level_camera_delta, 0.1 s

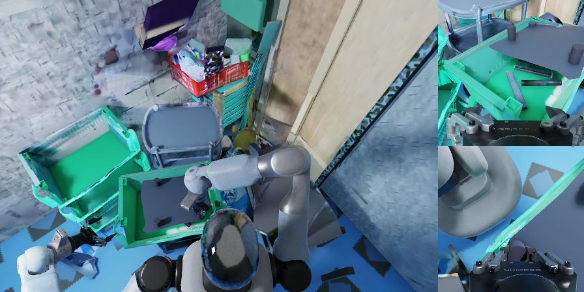R -68 1134 371, -1 99 -12, -86 5 51, 28. L -466 1128 319, 49 64 59, 77 0 -64, 103. Camera 1430, 2 83 55, 100 -2 0

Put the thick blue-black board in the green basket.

R488540515494501498472 L500500500
